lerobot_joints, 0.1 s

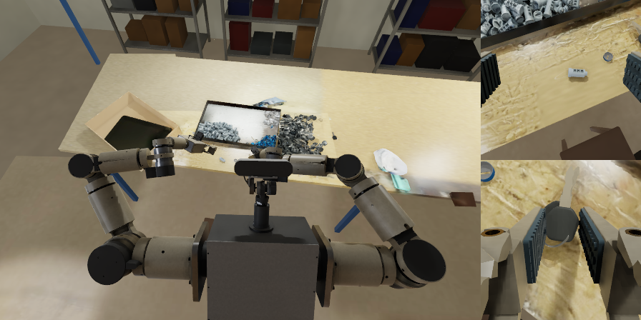R joints 47 116 150 51 84 -48 -122, 501 27 29, 44 24 -87, 48 -88 0, 22. L joints -78 61 7 -110 -87 65 -57, 489 220 161, 55 -32 -77, -50 -87 0, 75. Camera -166 37 1035, 55 4 -83, 4 -100 -2
{"right_j1.pos": 47.2, "right_j2.pos": 116.1, "right_j3.pos": 150.0, "right_j4.pos": 50.6, "right_j5.pos": 84.0, "right_j6.pos": -48.1, "right_j7.pos": -121.8, "right_grip.pos": 29, "left_j1.pos": -78.2, "left_j2.pos": 61.4, "left_j3.pos": 6.7, "left_j4.pos": -109.9, "left_j5.pos": -87.0, "left_j6.pos": 64.9, "left_j7.pos": -57.2, "left_grip.pos": 99}

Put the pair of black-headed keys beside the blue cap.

{"right_j1.pos": 46.8, "right_j2.pos": 116.1, "right_j3.pos": 149.5, "right_j4.pos": 50.6, "right_j5.pos": 83.7, "right_j6.pos": -47.8, "right_j7.pos": -121.3, "right_grip.pos": 21, "left_j1.pos": -78.2, "left_j2.pos": 61.4, "left_j3.pos": 6.7, "left_j4.pos": -109.9, "left_j5.pos": -87.0, "left_j6.pos": 64.9, "left_j7.pos": -57.2, "left_grip.pos": 100}
